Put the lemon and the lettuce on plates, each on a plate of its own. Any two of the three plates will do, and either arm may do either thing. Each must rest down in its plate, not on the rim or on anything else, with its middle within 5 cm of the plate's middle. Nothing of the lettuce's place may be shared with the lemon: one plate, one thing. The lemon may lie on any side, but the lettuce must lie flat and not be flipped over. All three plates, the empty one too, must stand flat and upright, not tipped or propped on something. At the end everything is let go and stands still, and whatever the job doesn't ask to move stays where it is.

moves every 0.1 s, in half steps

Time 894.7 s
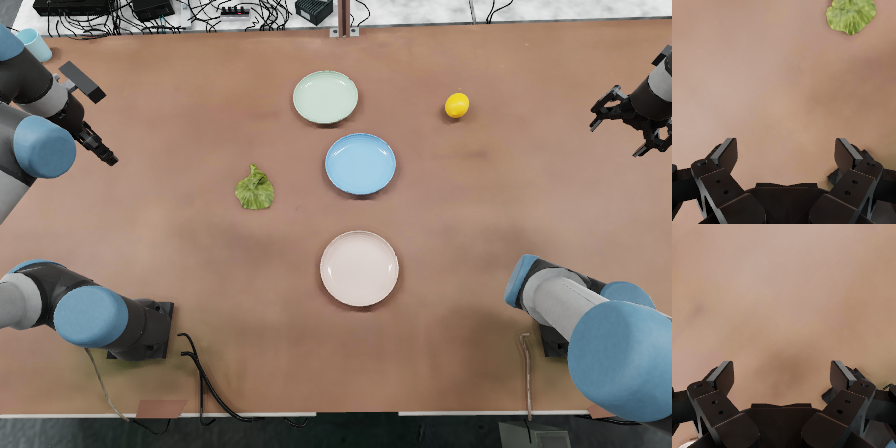C567 R633677367502600499574498432085 L369678366500600502575501434085

L520512508500494500490
L538522516500488500490
L580548534500480500490
L616570548498472500490
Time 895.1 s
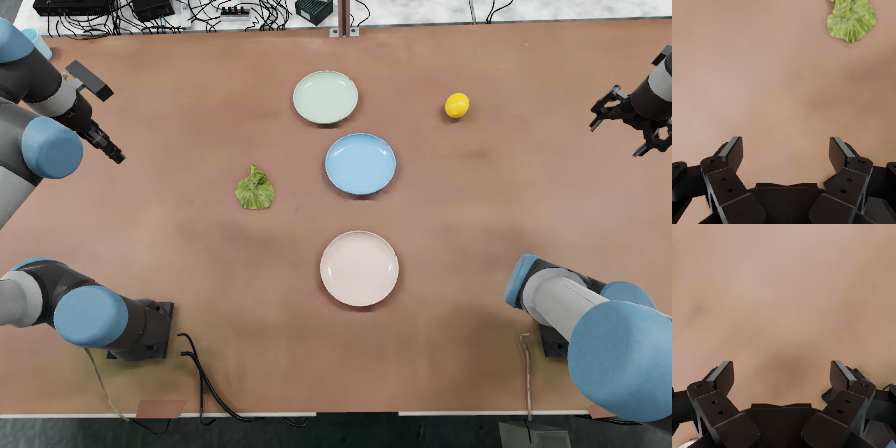C567 R633677367502600499574498432085 L374679369500600502578501437075

L648590560498466500500
L668604566498460500500
L680614570496456500500
L686620572496454500500
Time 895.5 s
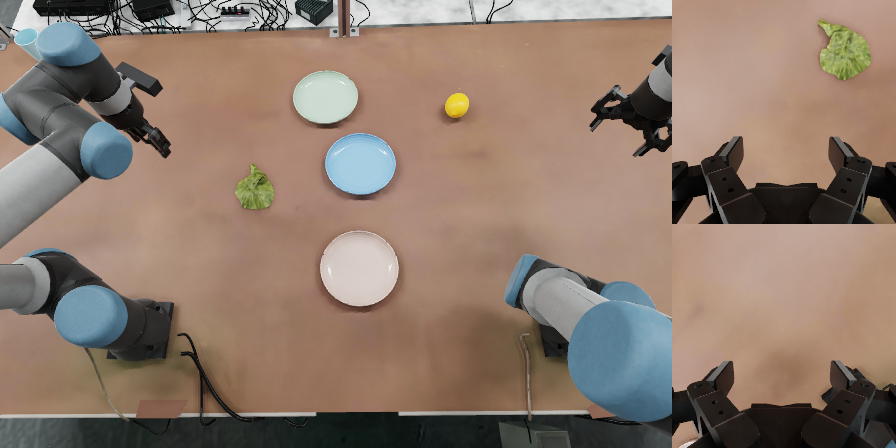C567 R633677367502600499574498432085 L393690377501600502587500451075

L686628570496452500500
L684636570496452502500
L678644568498454500500
L672652566498456500500
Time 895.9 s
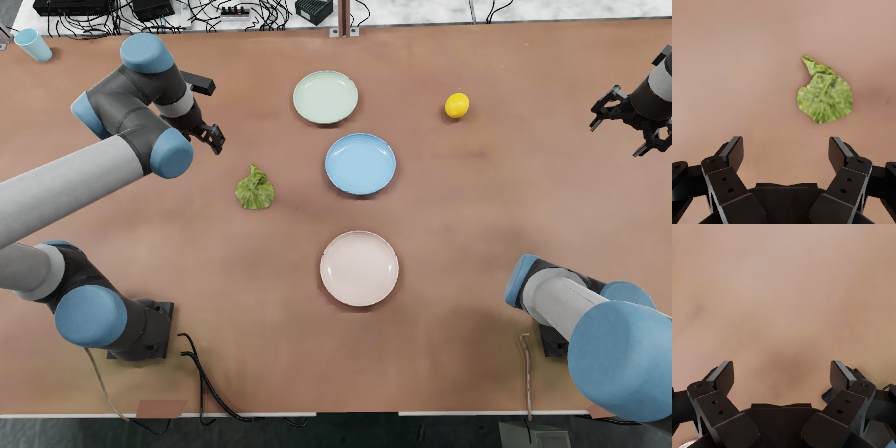C567 R633677367502600499574498432085 L414706386500600501595500469075

L652664558498460500500
L634676550498464500500
L596662534498474500500
L564646522498482500500
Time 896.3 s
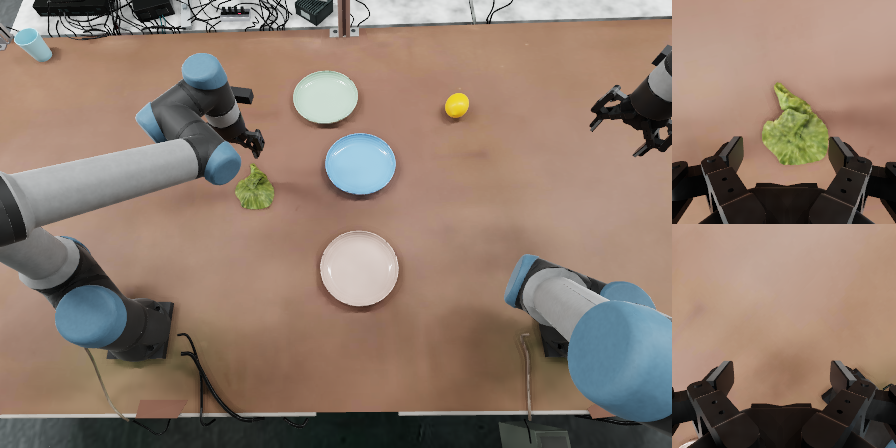C567 R633677367502600499574498432085 L431725393500600500599500484075

L536604510500490500500
L518568502
L508540498
L502522496
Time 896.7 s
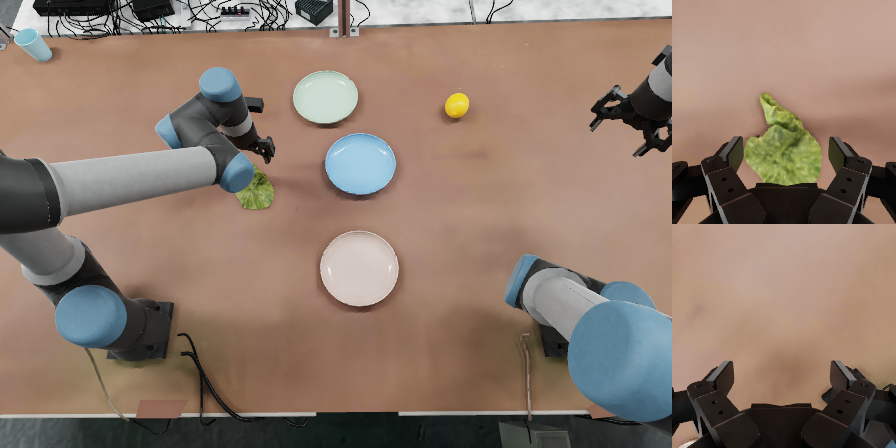C567 R633677367502600499574498432085 L434734395501600501599499487075

L500514494
L498510494
L498508494
L498506496
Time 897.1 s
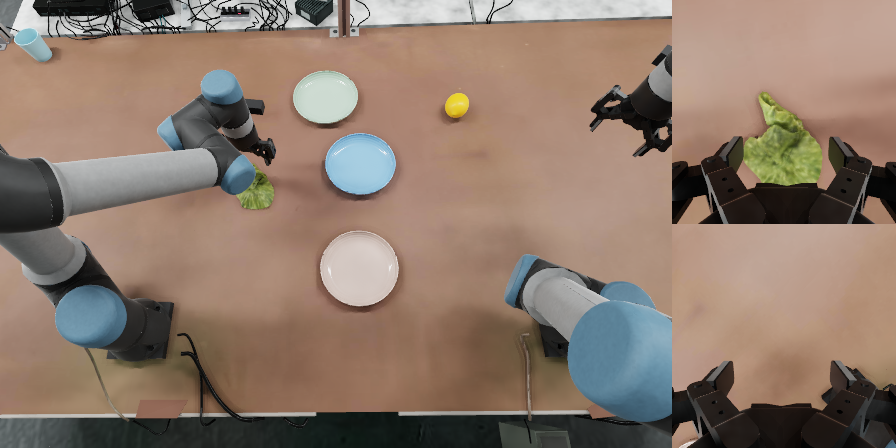C567 R633677367502600499574498432085 L434736394500600501599500487075

L498502498
hold
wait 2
L502520502
L504542504
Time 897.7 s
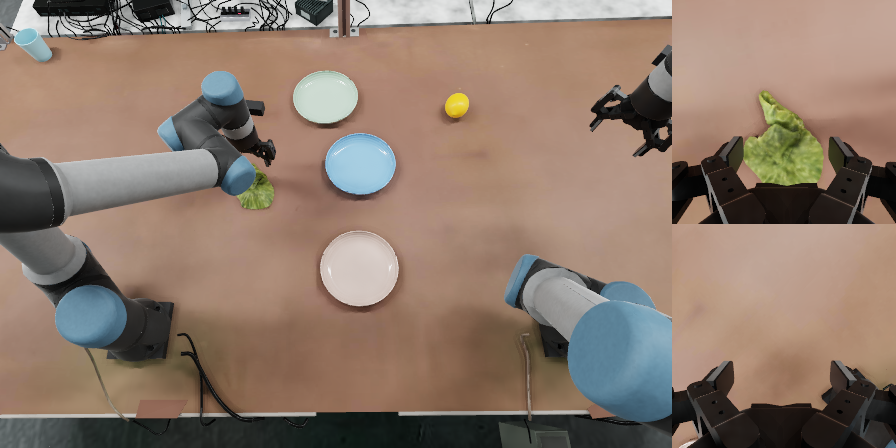C567 R633677367502600499574498432085 L434737394500600500599500487075

L504570504
L504590504
L504590502
L502582502
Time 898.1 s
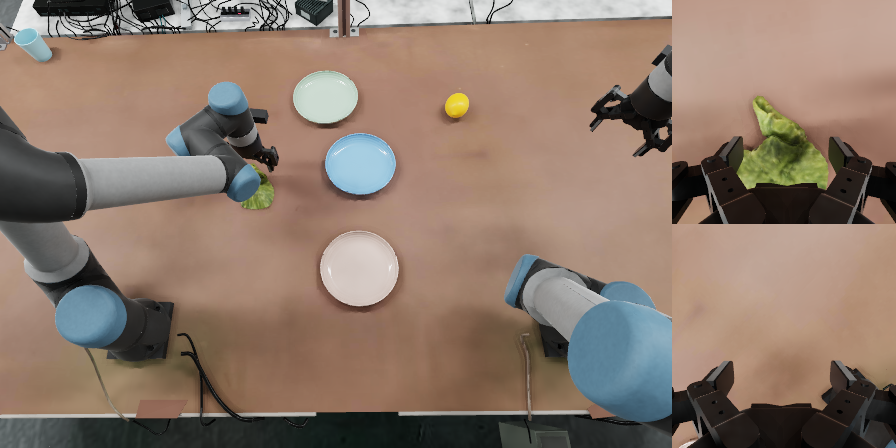C567 R633677367502600499574498432085 L435746394500600500599500487075

L502566500
L502552500
L502534500500500500488
L500520500500500500488
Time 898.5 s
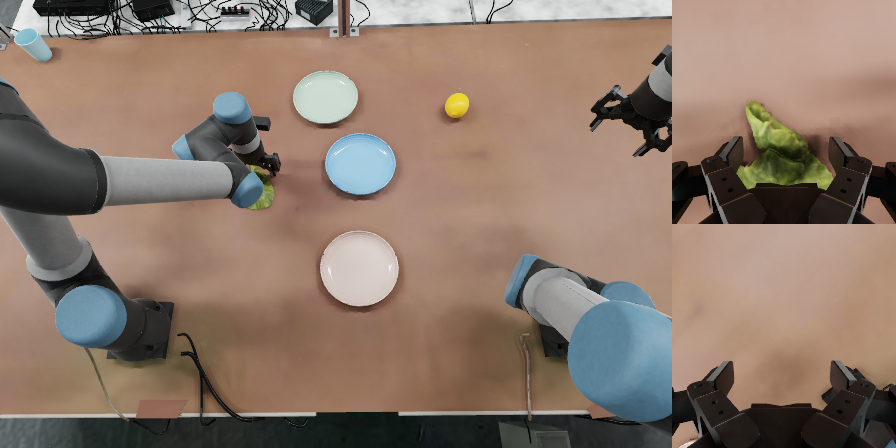C567 R633677367502600499574498432085 L435753394500600500599500487075

L500510500500500500480
L500504500500500500480
L500500500500500500485
L502498500500500500486
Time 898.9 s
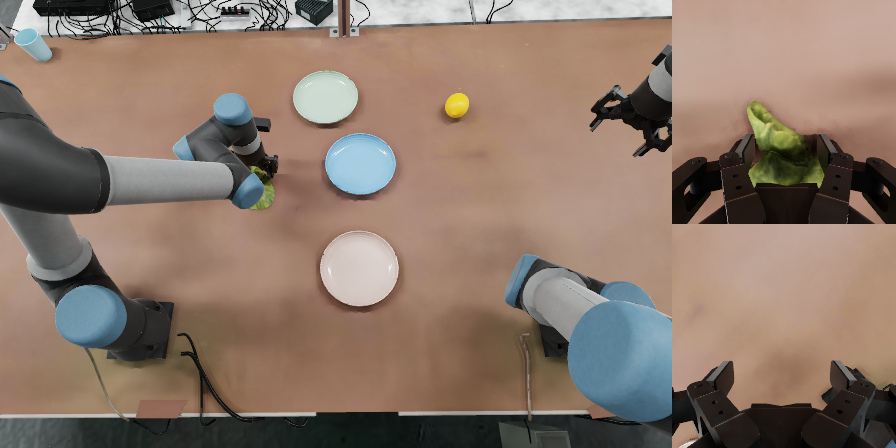C567 R633677367502600499574498432085 L435754394500600500599500487055

L502498500500500500460
L502498500500500500460
L500498502500500500460
L500498502500500500460
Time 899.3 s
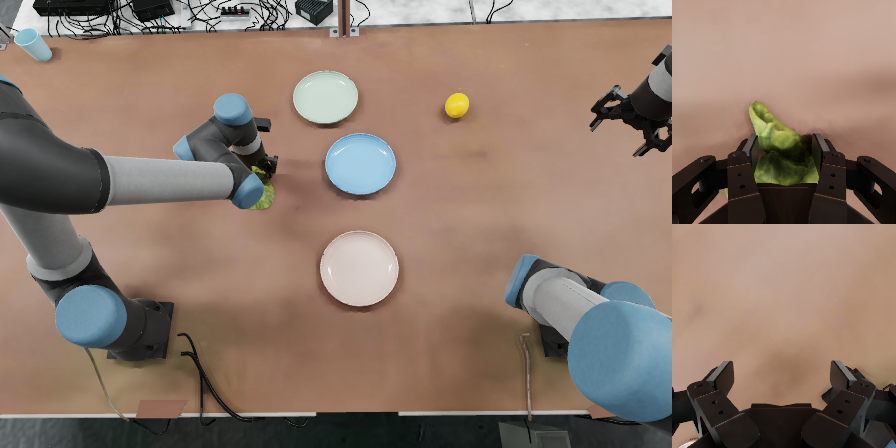C567 R633677367502600499574498432085 L435754394500600500599500487046

L500498502500500500460
L500498502500500500460
L502474500500500500460
L504452498
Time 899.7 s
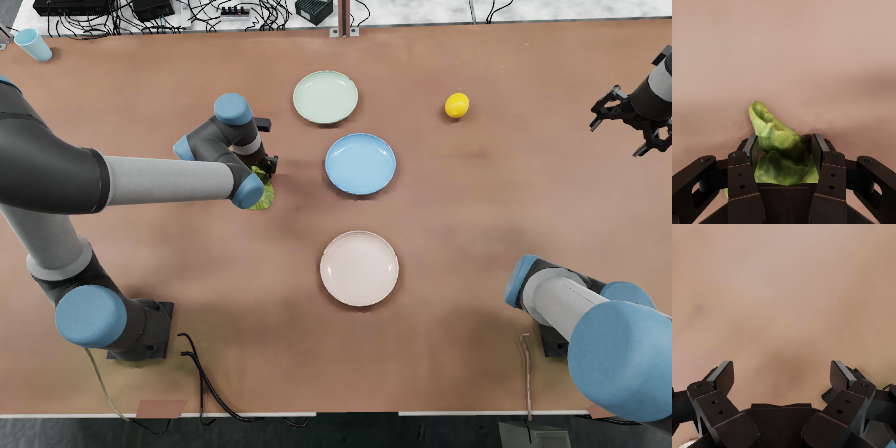C567 R633677367502600499574498432085 L435753394500600500599500487046

L530418474
L558390452
L598400416
L628416388
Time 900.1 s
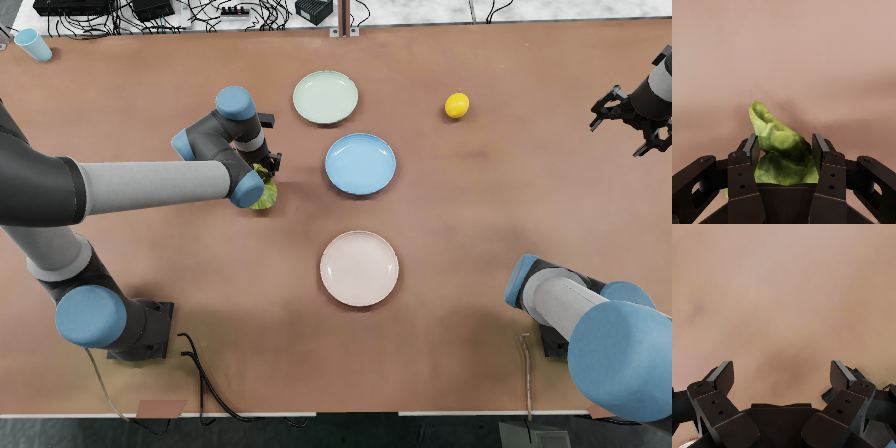C567 R633677367502600499574498432085 L441743389499600500599501487046

L650444368
L664464354
L672478348
L676486344
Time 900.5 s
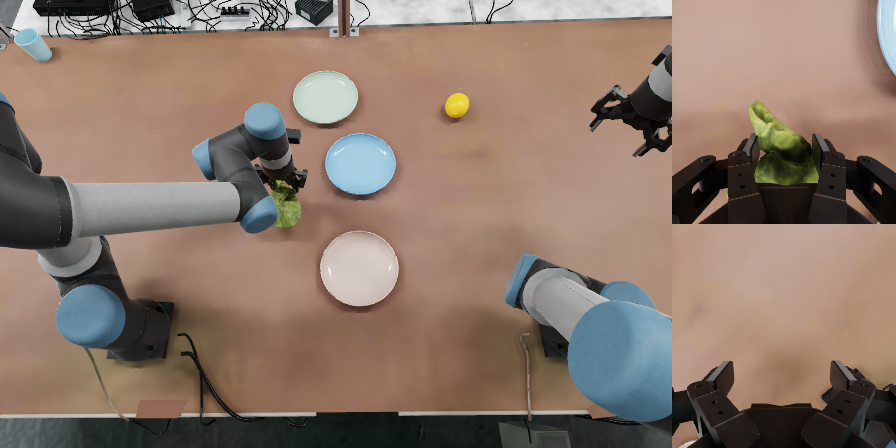C567 R633677367502600499574498432085 L459738372499600500599501487046

L678490342
L678494340
L676498340
L676500338
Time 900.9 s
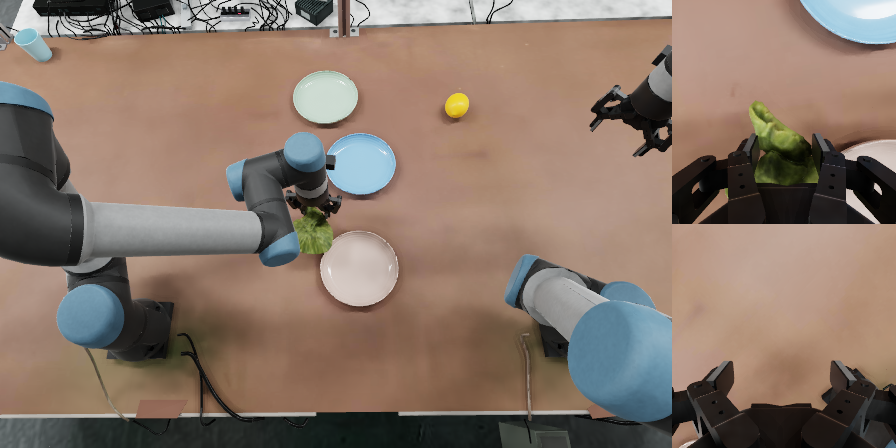C567 R633677367502600499574498432085 L481737354500600500599500487046

L670514344
L666526348
L630546380
L598562410
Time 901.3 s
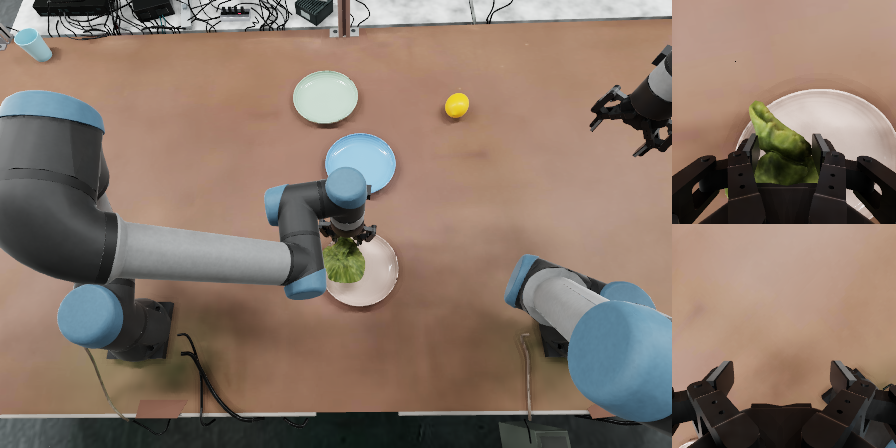C567 R633677367502600499574498432085 L500740336500600500599500487046

L562552444
L536538468
L520522484
L512510492
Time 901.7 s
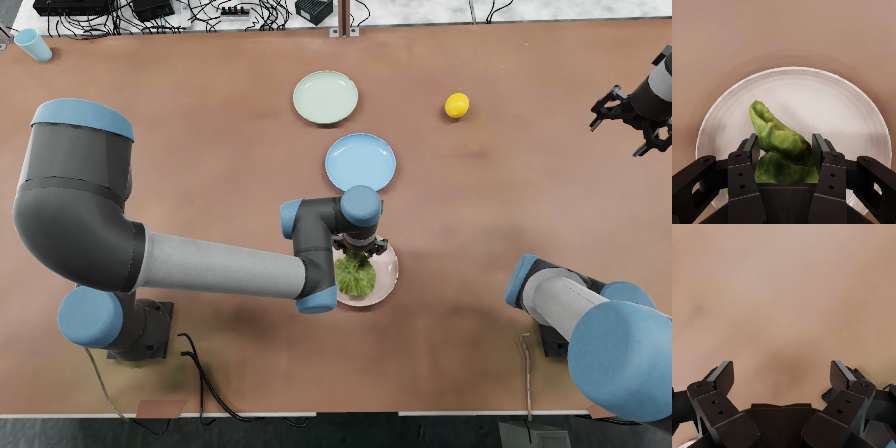C567 R633677367502600499574498432085 L505746331499600500599501487046

L508504496
L506502498
L504500498
hold
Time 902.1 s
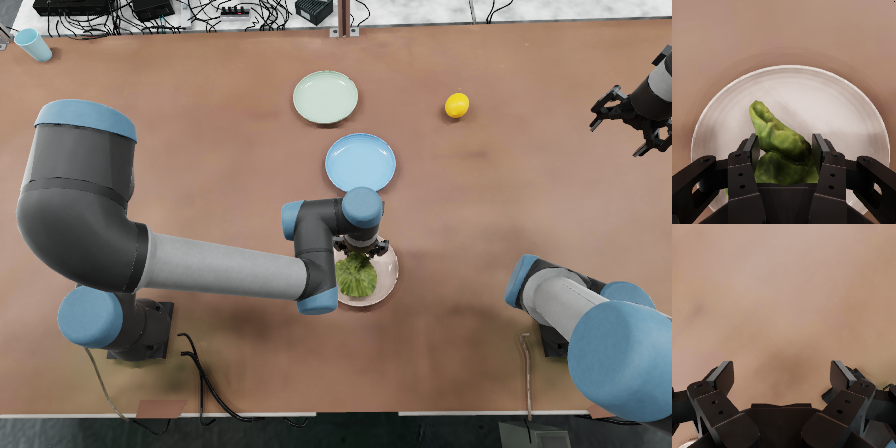C567 R633677367502600499574498432085 L506746331500600500599500487046

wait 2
L500514500
L502530500
L502538500500500500526
L500542500500500500526
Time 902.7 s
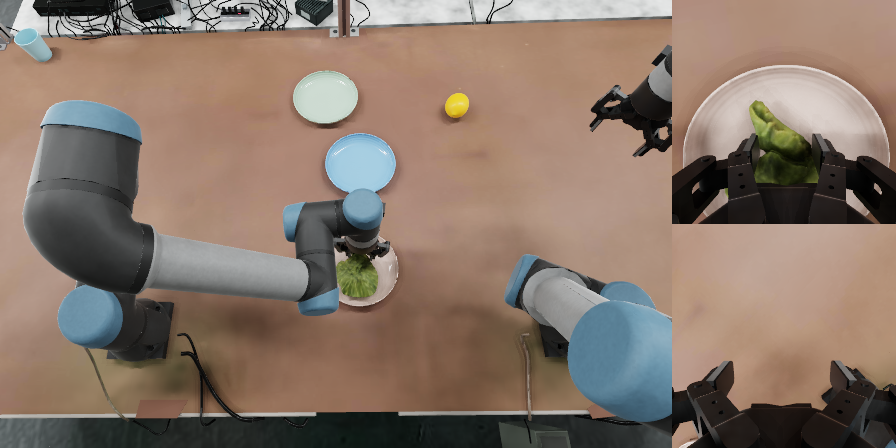C567 R633677367502600499574498432085 L507748331500600500599500487046

L498534500500500502526
L496524500500500502526
L494496500500500502522
L494468500500500502506
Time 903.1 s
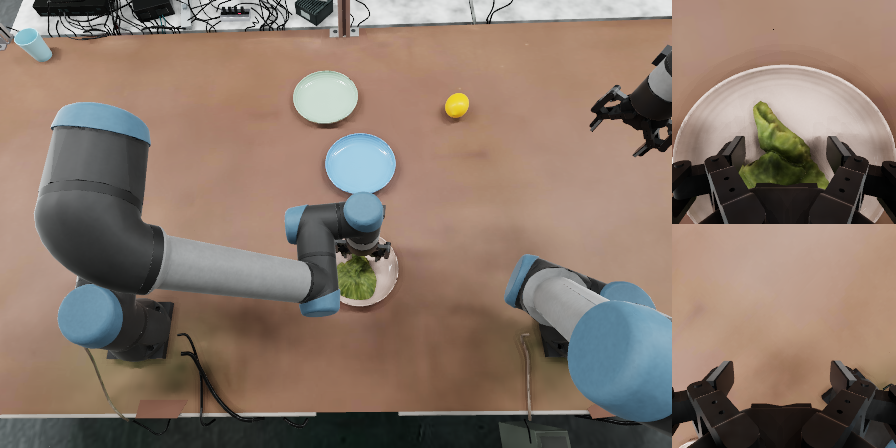C567 R633677367502600499574498432085 L507751331500600500599500487071

L494420500
L496376500
L470346506
L444330512
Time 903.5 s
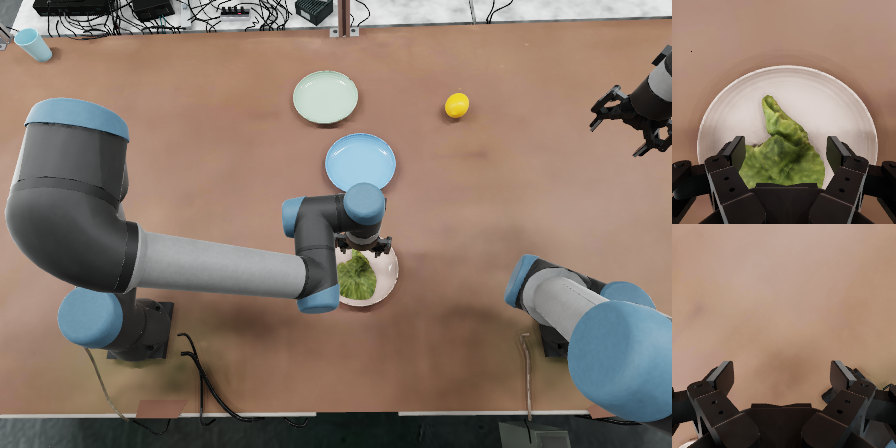C567 R633677367502600499574498432085 L506739331499600500599501487071

L396358522
L354390532
L320426540
L298452544
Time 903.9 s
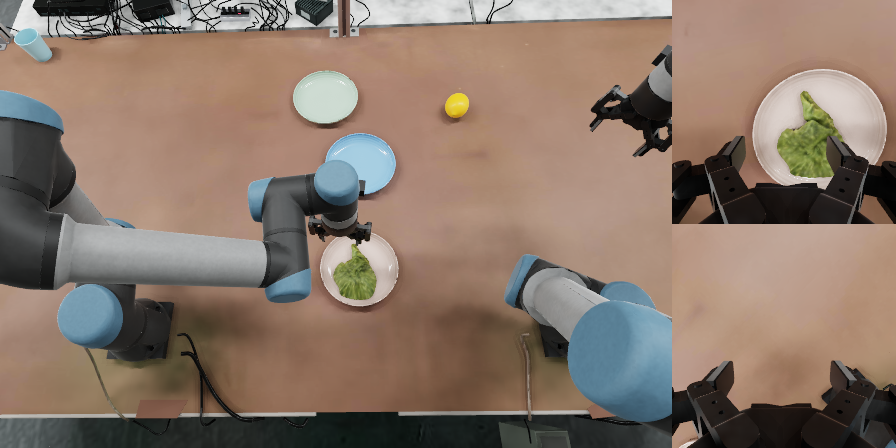C567 R633677367502600499574498432085 L491724334500600500599500487071

L288468543
L282476543
L286482543
L292484541
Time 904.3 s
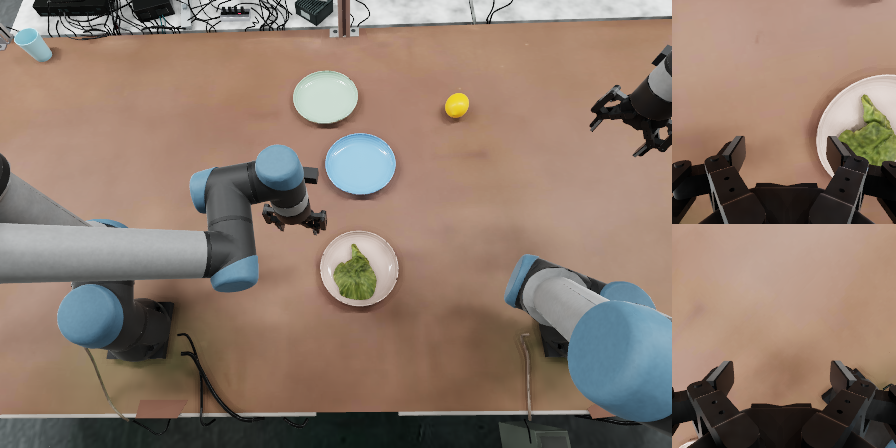C567 R633677367502600499574498432085 L467721339500600500599500487071

L322488536
L350490528
L396494520
L432498512
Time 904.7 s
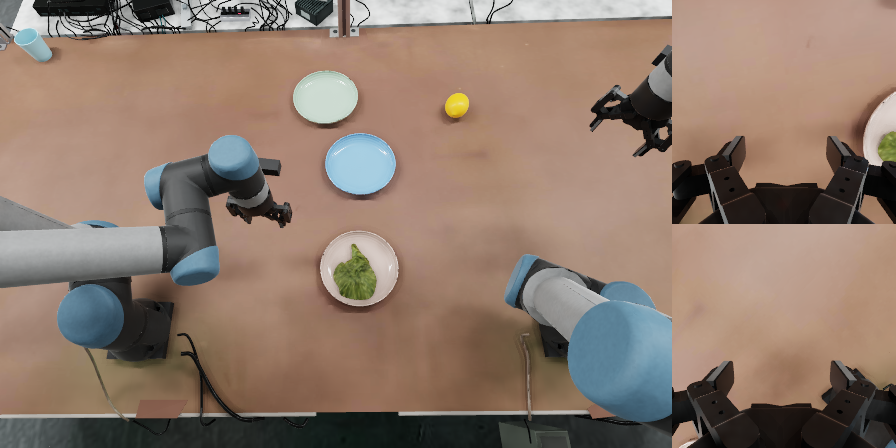C567 R633677367502600499574498432085 L449719343500600500599500487071

L460500506
L476502504
L484502502
L488502502
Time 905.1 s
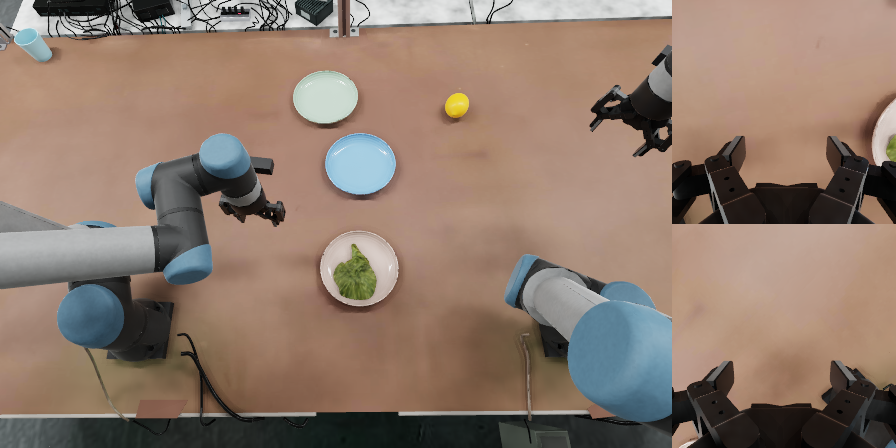C567 R633677367502600499574498432085 L446719343500600500599500487071

L490502500
L494500500
hold
hold
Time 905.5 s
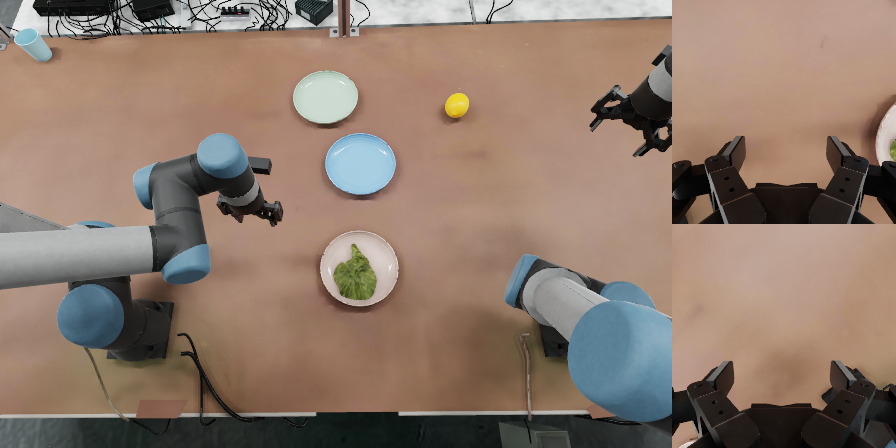C567 R633677367502600499574498432085 L445719343500600500599500487071

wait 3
R488508516500498500500
R478516534500494500500
R454532570500490500500
R432546602500486500500
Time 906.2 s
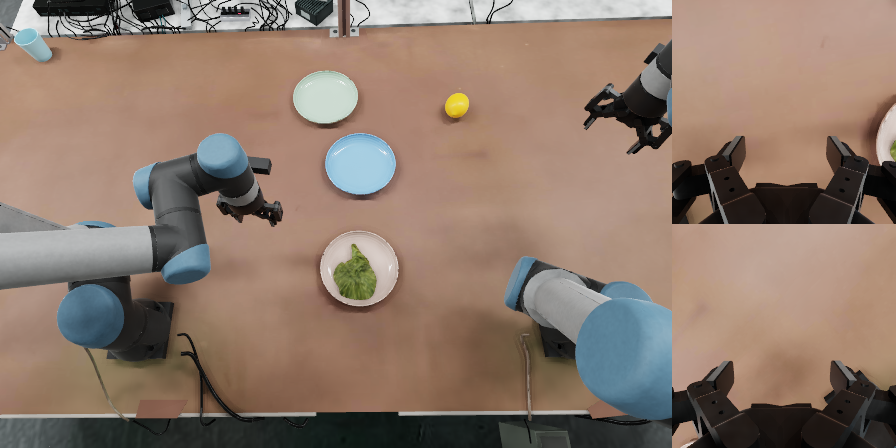C567 R631679370502600499575498434085 L445719343499600500599501487071

R412558632500484500500
R398566652502480500500
R388572666502478502500
R384576672502476502500
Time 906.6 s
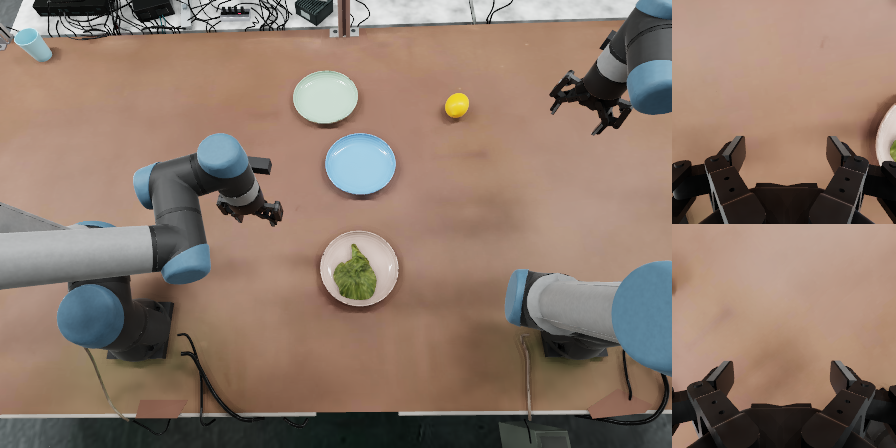C567 R620687387501600499580498440085 L445719343500600500599500487071

R380578674502476502500
R380580676502476502500
R380582676502474502500
R380584676500474502500
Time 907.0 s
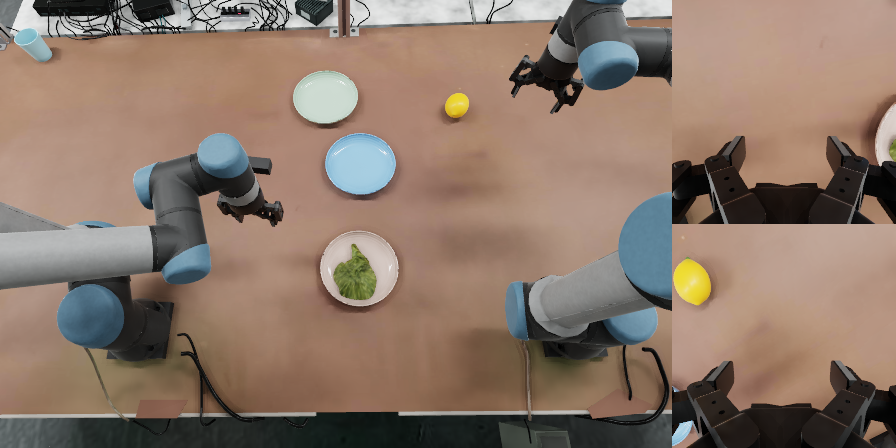C567 R606696408501600499586499448085 L445719343500600500599500487071

R382592674500474500500
R382598670500476500500
R386610664502478500500
R390620660502480500500
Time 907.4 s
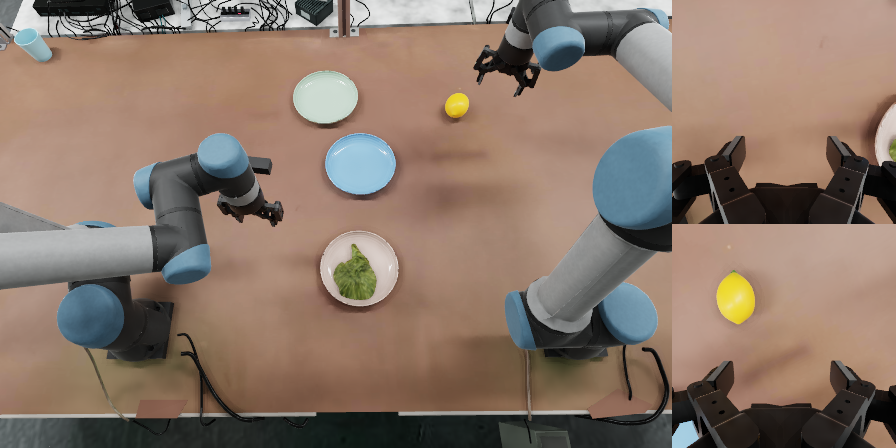C567 R592708428501600499590499457085 L445719343500600500599500487071

R404634640502482502500
R416646624502484502500
R438638590500488502500
R458626560500492500500
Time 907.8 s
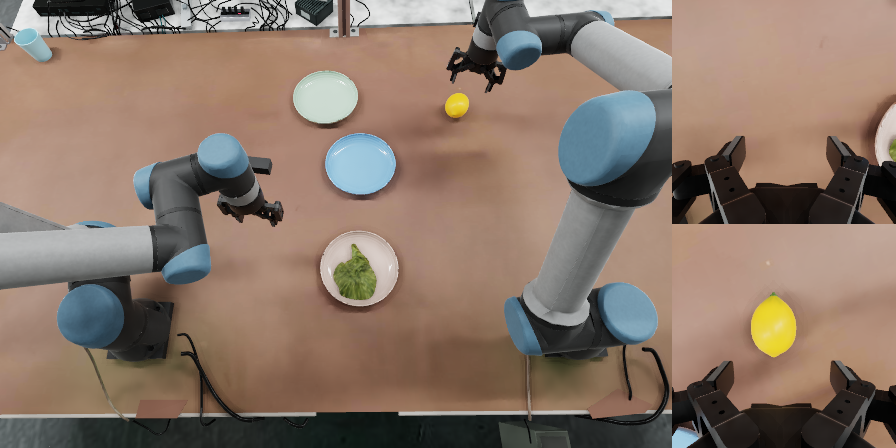C567 R582724443500600500593500463085 L445719343500600500599500487071

R474590536
R486558520
R492530510
R496514506
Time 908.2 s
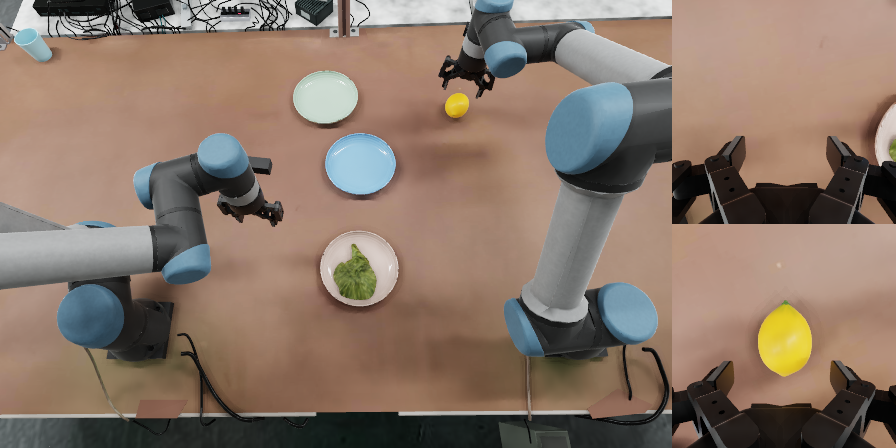C567 R580733446500600499594500465085 L445719343500600500599500487071

R496506504
R498502504
hold
hold
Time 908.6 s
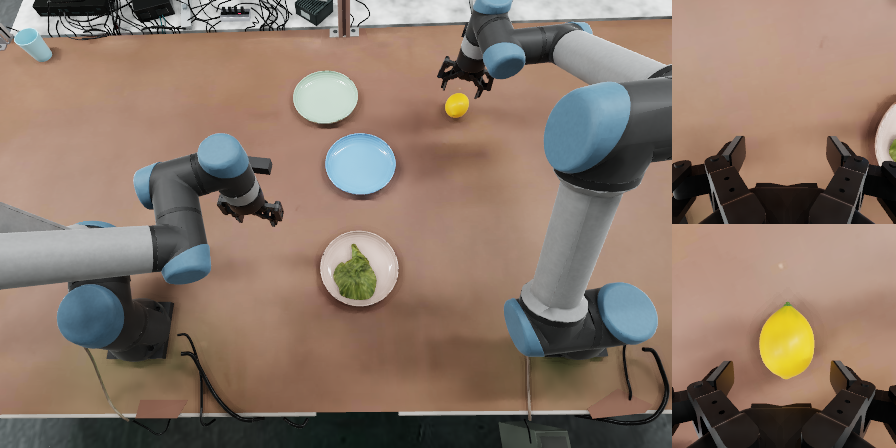C567 R579734446500600500594500465085 L445719343500600500599500487071

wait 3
R506520502
R514542508
R514572508
R516594508
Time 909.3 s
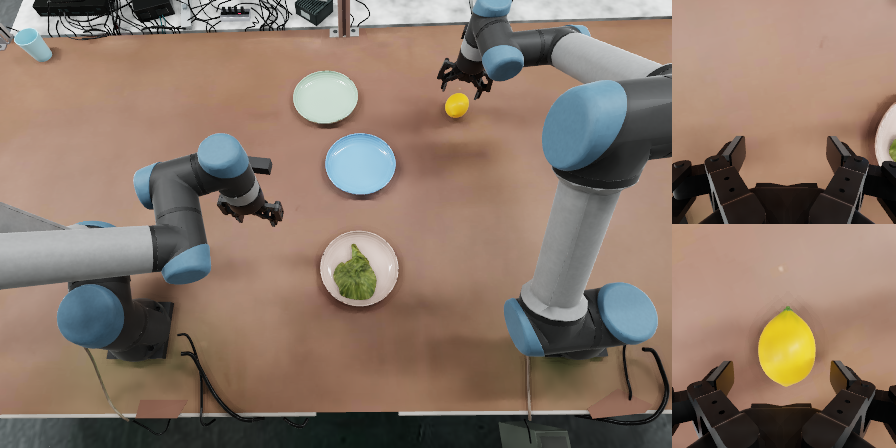C567 R580737447500600500594500465085 L445719343500600500599500487071

R512596504
R510590500
R506574498
R506558498
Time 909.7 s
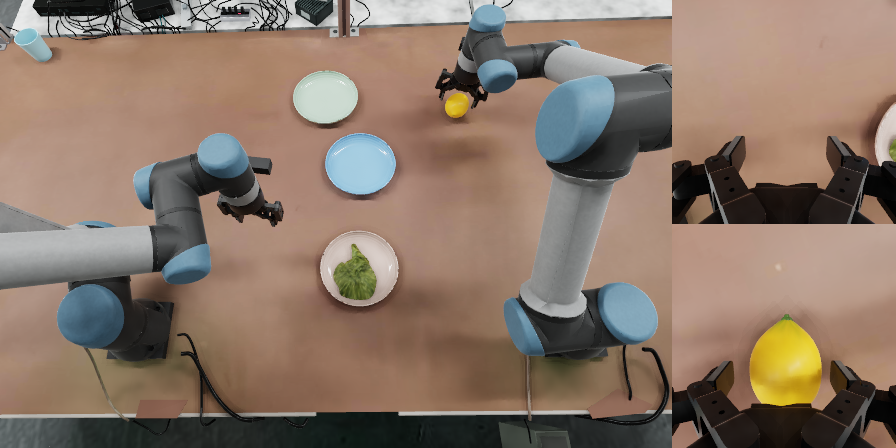C567 R581747448500600500594500465085 L445719343500600500599500487071

R504540498500502500488
R504524496500502500488
R504514496500502500460
R504508496500502500460
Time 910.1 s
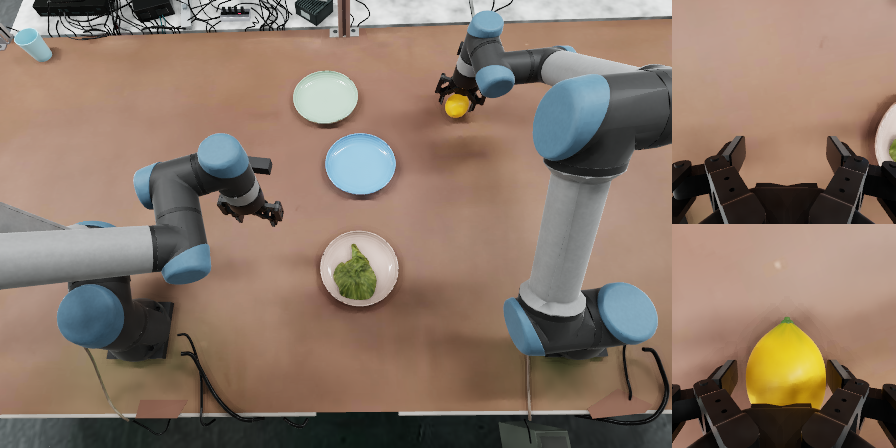C567 R581751448500600501594500465076 L445719343500600500599500487071

R504506496498502500460
R504504496498502500460
R504504498498502500460
R504504498498502500460
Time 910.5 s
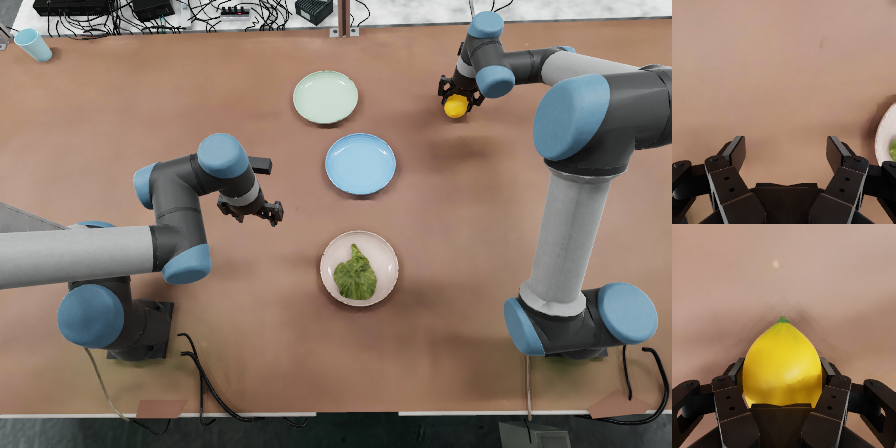C567 R581751448500600500593500464059 L445719343500600500599500487071

R502502498500500500460
R502502498500500500460
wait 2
R498478498
R498456498
R472422482
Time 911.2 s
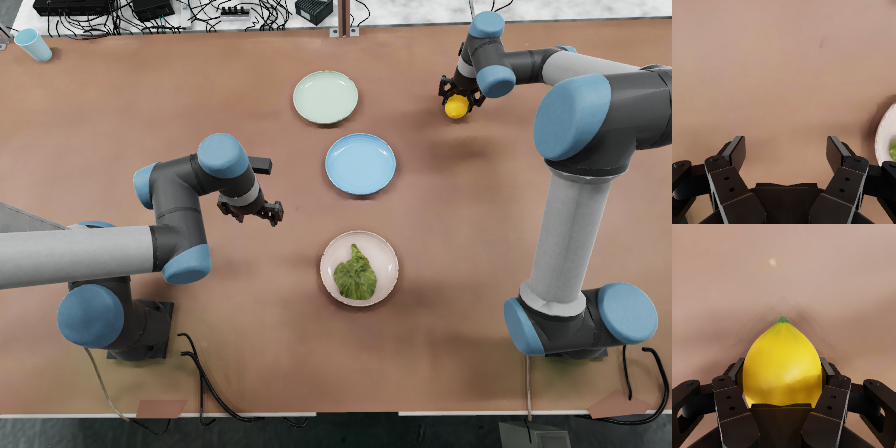C567 R581750447500600499593500464059 L445719343500600500599500487071

R448390468
R404394444
R368406422
R340432404
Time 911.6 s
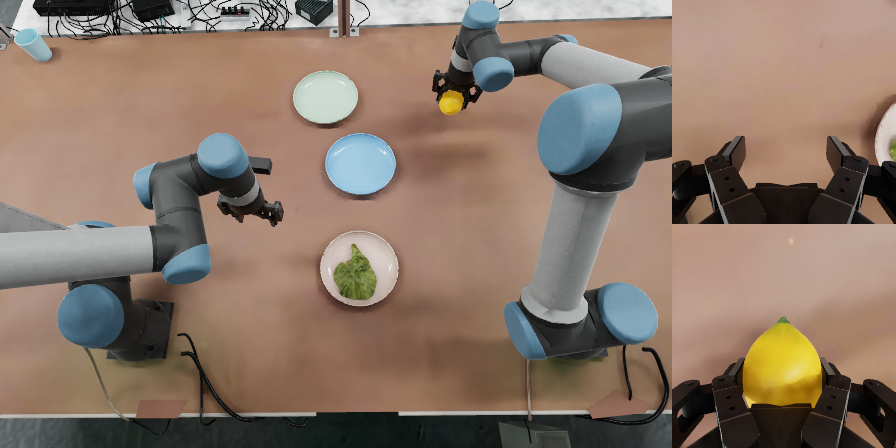C567 R572739441500600499593499464059 L445719343500600500599500487071

R324454392
R314472384
R310480382
R308486380
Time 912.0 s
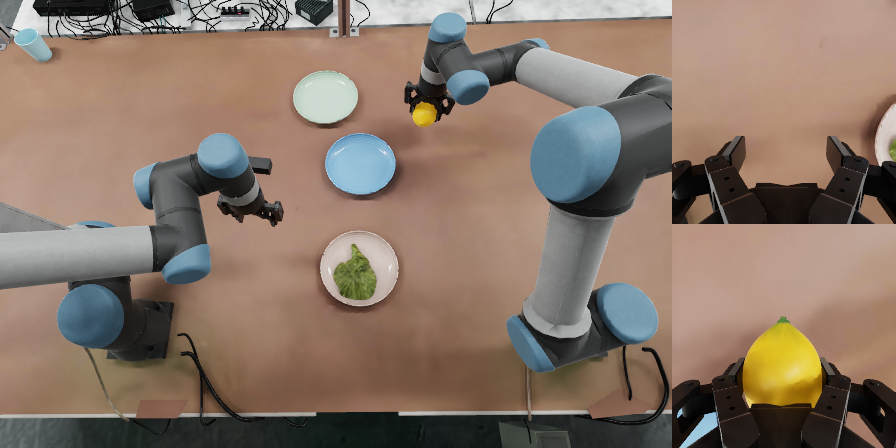C567 R551736428501600499593499464059 L445719343500600500599500487071

R308488378
R308490378
R308492376
R314506382
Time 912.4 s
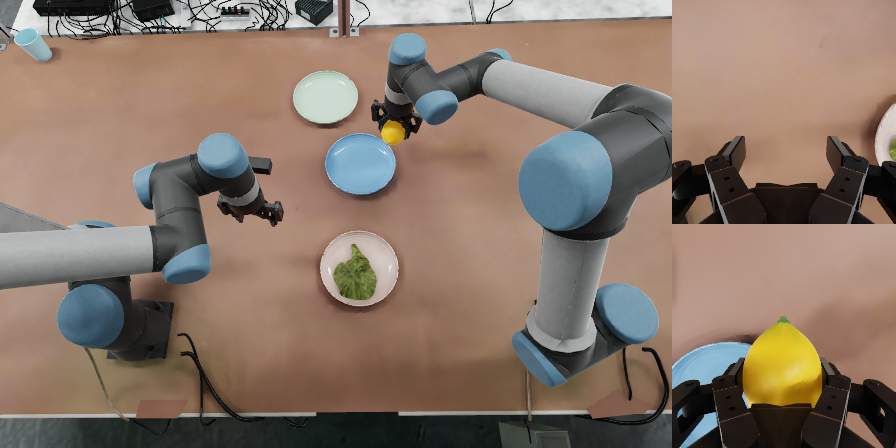C567 R529736413501600499593499464059 L445719343500600500599500487071

R322520388
R360538412
R396552436
R434542462
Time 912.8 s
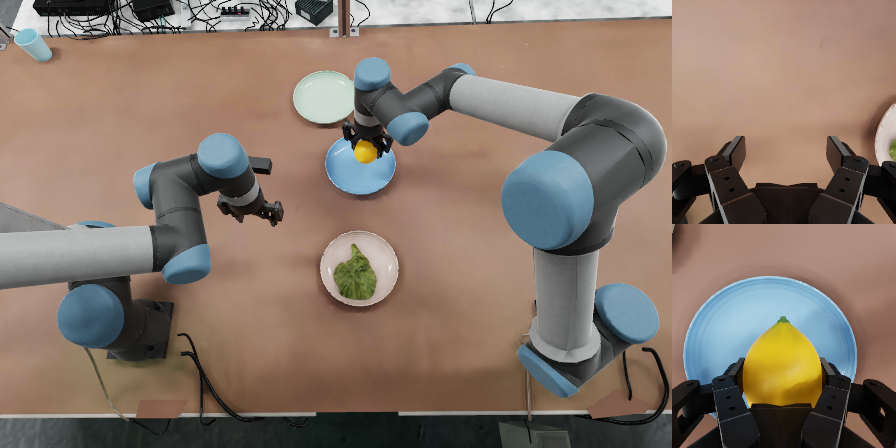C567 R512741402501600499593499464059 L445719343500600500599500487071

R460530480
R476514490
R484504496
R488498498
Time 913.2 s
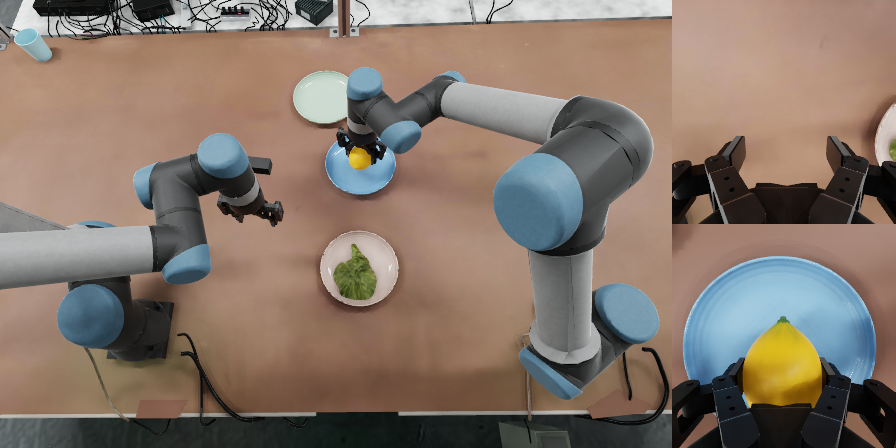C567 R509744400501600499593499464059 L445719343500600500599500487071

R492496500
R492496500
R494496502
R496496502
